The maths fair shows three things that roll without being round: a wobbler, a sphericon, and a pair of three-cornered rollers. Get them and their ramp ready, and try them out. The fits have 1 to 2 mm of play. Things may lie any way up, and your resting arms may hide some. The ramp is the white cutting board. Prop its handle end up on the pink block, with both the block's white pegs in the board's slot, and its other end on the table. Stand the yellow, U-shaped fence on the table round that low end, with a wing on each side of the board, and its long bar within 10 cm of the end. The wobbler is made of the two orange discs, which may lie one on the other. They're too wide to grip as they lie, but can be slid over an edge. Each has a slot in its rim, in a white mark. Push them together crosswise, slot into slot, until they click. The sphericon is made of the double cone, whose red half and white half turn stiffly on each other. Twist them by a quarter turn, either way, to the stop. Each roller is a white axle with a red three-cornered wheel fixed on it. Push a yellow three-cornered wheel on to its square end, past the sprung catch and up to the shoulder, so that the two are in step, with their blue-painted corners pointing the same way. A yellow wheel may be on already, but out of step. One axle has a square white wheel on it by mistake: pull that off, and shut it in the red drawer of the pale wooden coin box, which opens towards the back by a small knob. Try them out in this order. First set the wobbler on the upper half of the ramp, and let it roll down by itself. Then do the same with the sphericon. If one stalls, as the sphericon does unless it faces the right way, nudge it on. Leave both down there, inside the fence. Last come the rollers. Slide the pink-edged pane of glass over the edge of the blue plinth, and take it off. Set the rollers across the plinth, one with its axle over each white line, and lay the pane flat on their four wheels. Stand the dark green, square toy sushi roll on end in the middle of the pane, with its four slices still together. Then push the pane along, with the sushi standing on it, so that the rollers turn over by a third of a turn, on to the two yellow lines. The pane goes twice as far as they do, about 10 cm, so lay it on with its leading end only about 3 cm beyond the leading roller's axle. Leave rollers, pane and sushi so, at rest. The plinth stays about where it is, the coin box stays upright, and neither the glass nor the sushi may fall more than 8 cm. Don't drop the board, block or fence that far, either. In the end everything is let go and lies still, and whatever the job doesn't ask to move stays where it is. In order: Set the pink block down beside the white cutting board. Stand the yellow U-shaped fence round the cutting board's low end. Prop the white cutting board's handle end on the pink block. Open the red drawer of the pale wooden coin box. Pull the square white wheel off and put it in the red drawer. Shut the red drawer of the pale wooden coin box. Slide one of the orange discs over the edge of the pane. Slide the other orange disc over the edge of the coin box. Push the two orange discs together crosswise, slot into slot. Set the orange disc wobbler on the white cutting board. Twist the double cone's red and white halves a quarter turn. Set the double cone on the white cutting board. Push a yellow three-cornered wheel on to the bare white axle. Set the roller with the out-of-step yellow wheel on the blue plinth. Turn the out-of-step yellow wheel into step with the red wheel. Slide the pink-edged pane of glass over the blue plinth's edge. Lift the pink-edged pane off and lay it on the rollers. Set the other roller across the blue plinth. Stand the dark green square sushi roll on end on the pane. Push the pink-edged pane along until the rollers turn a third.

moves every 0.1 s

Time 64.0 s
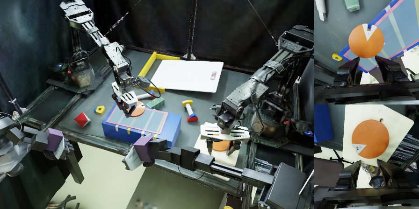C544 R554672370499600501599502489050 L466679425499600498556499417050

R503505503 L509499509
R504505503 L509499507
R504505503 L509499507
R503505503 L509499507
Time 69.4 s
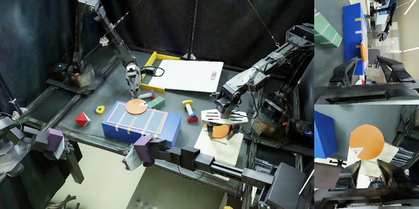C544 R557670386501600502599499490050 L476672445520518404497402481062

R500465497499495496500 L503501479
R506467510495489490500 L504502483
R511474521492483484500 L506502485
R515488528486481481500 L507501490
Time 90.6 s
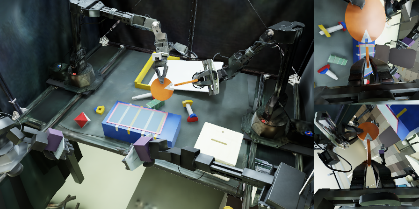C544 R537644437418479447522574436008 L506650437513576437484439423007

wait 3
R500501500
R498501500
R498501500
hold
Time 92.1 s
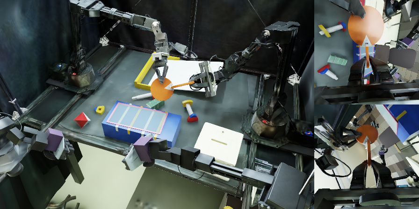C544 R533646436418479448523573435008 L506650437513576436484438423007

R489502502
R489501502
R488501502 L502499500
R488501504 L503498501
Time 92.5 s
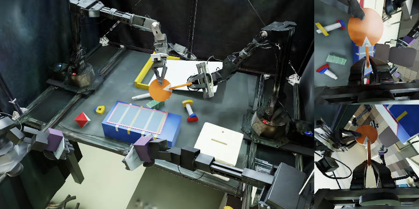C544 R531647436418479446524572435008 L504650436511576436483438423007

R490500505 L505498503
R491500506 L506498503
R492500505 L504498502
R495499504 L503499502
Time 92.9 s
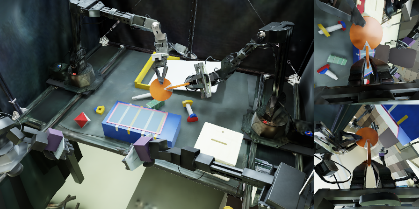C544 R529648436418479447523573435008 L505650437513576437484439423007

R499498503
R500497503
R500498502
R500498502 L501498501
R500497503
R500497503
R500498503
R500498502
R500498502
R500498501
R499499502
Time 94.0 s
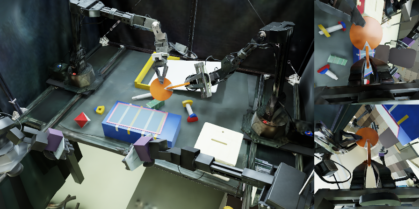C544 R529647436418479447523573436008 L506650437513576436483439423007

R499499501
R499499501
hold
R499499501
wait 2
L500501499500500500528
L500501500500500500528
L499501499500500500520
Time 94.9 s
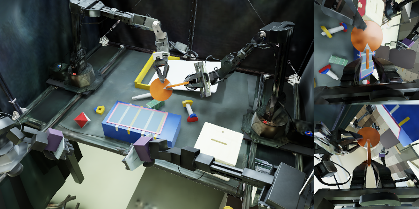C544 R528647437417479448522574436008 L507650438515576437484439423032

R502500498 L496502497
R502501497 L495501495
R502500498 L495502496
L496501496
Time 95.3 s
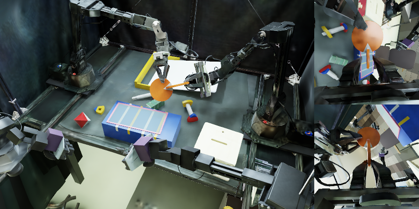C544 R528647437418479447522574436008 L507650438515576437484439423033

L496502497
L497501498
L497497503
L497492507
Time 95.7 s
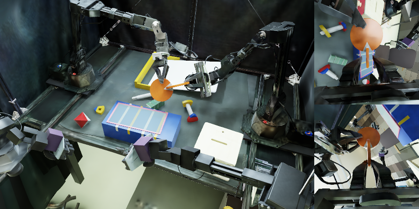C544 R529647437418479447522574436008 L506649438513576436484438423033

L497481515
L497474522
R507496501502501496494 L501474524
R513491503504501492494 L503477521
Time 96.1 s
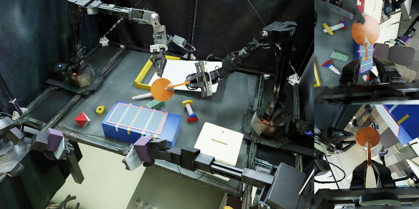C544 R530646437417482447524574437008 L503644443512576437483438423033

R525484509510503483494 L496488511502497500529
R534480515514504476494 L489497504504496501529
R538482523518506471494 L473509497509493504517
R537486529521506468494 L458519491512490507500
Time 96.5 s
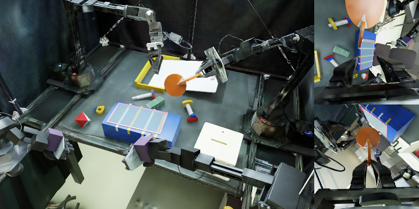C544 R542639442415515450544572446008 L498644444513581443492443418062

R533490535522505466494 L447524487515489509500
R530493539522505466494 L443527488516489509500
R526497544522505466494 L443528490517489509500
R524499547522505466494 L443530491518489509500
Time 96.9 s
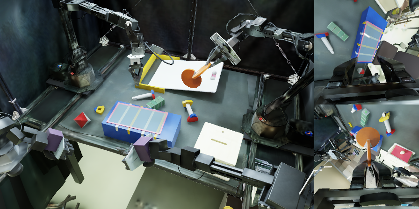C544 R553637454429560463570558460008 L478652438509591460512459409062

R520504550522505466494 L444530491518488509500
R516507552521504466494 L443531491518488510500
R511512554521504466494 L443531491518489510500
R509515557521504466494 L443531492518489510500
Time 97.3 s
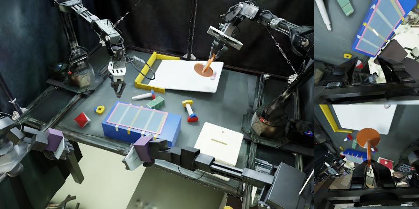C544 R560640471460591485588533466008 L457661433501598479531479407062

R505519560521503466494 L443531492518489510500
R502522563521503466494 L443533492519489511500
R497526565521503467494 L443534493520488511500
R494528566521503467494 L442534493520488511500
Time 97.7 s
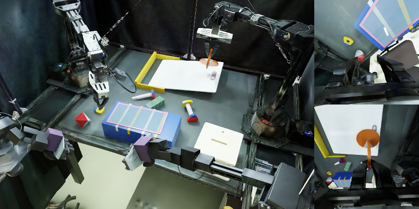C544 R562648491501600508594502466008 L437671428489599497546502411062

R490531563519502471494 L444532494519489511500
R487531560517502474494 L447531494518489510500
R487525546513501481494 L460524496514492508500
R488517534510500487494 L472518497511494506500
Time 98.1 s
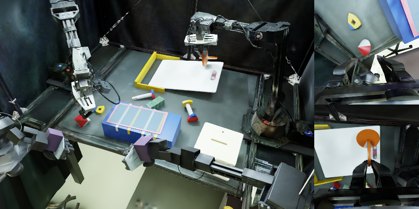C544 R559658506528593522591481462008 L420679425478597511554522419062

R490507520507500494494 L487510498506496503500
R493500512505500498494 L496506500504498501500
R494497507504499500494 L500504501
R494497505503499500494 L501503501
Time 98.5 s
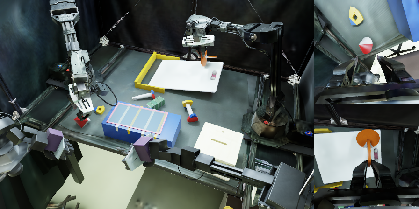C544 R558661510534591525589478461008 L417681425475596514555526421062

R494497505503499501494 L501503501
R494497505503499501494 L501503501
R495498503 L501503501
R497499503 L500502501
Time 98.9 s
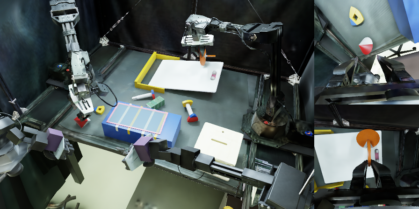C544 R557660511533590527590479461008 L417681425475596516556528422062

R498500502
hold
hold
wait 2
R501503499502499501494 L499504501500499498500
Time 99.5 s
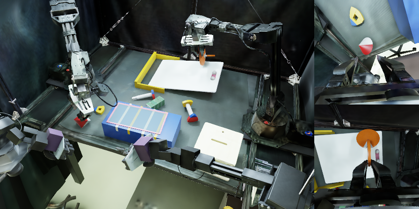C544 R557660511533590528590479462008 L417682425475595516556528422062

R501505498504498502494 L497508503500499497500
R502509495506497503494 L494516505500499497500
R503510493507496504494 L492522508500499497500
R503512495505497503494 L493524508
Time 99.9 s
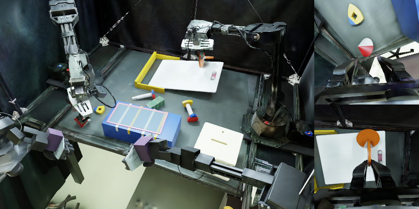C544 R556665511528589535592485463008 L415686425479597515558525423062

R503513496503498501494 L494524509
R504513497 L495522508
R503512497 L496520508
R503510497 L496516507
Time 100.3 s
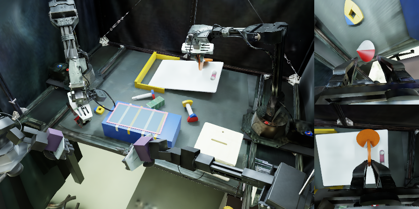C544 R556669511527589538592487464008 L414693426480597514559524423062

R503508497 L497512507
R504506497 L497508506
R504505497 L497505505
R504504497499500499534 L497504505
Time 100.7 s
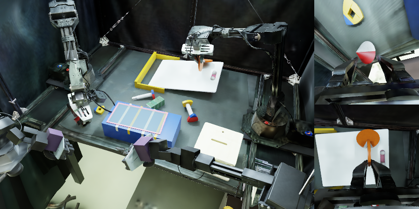C544 R556670511527589538592488464011 L414695427480597514559524423062

R503504497499500499534 L498504505
R503503498499500499525 L498503505
R503503498499500500506 L498503505
R502502498 L498502504
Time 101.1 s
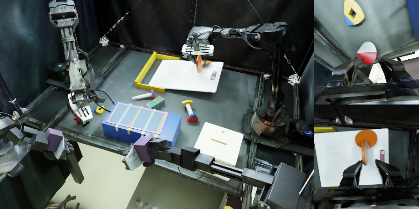C544 R557671510527589537592487464040 L414695427479597515559524423062

L500501502
L500501502
R499494498
R498489496
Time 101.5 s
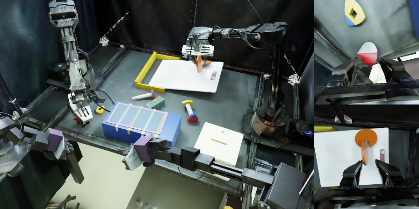C544 R557671510527589537592487464040 L414696428479597515559525423062

R495476493
R491467492
R491468494
R492471496
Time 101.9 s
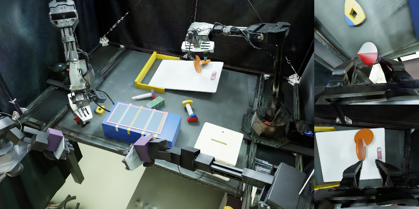C544 R556664507528589536592485464040 L414696428479597515559525423062

R493474498
R494474498
R494477499
R494480499
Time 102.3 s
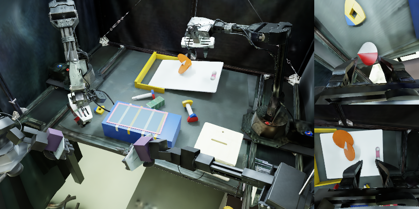C544 R555658506529589536592485463040 L414696428479597515559525423062

R495483500
R496484500
R496484500
R495484500
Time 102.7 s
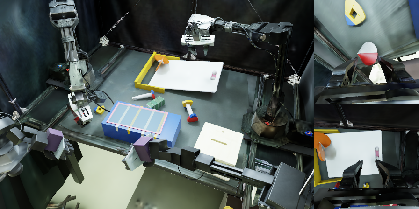C544 R555655505529589536592485463040 L414696428479597515559525423062

R496484500
R496486500
R496489501
R496492501
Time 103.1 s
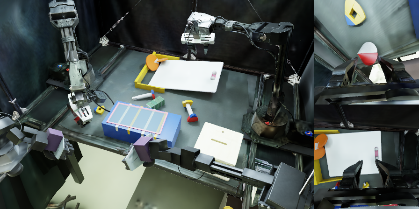C544 R555653505529589536592485463040 L413696428479597515559525423062

R496493501
R496492501
R496493501
R497494501
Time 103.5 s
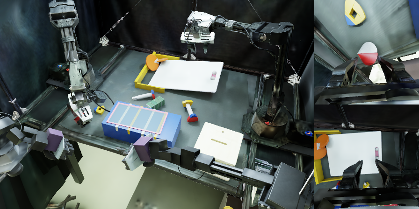C544 R554652505528589537592486464040 L413696428479597515559525423062

R498496500
hold
hold
hold
hold
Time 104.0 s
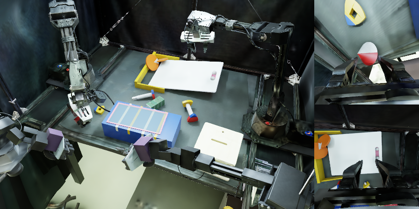C544 R554651505527589537592487464040 L413696428479597515559525423062

L500500499500500500460
L500500500501500500460
L500500500500500500460
L500500499500500500460
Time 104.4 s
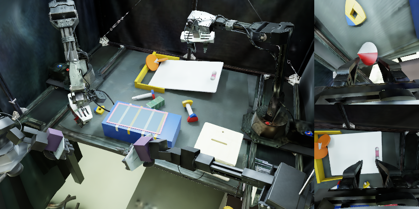C544 R554651505527589537592487464040 L413696428479597516559525423050

L500500499500500500460
hold
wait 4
R495500495497502503523 L500495499
R489499489494503507523 L501490499
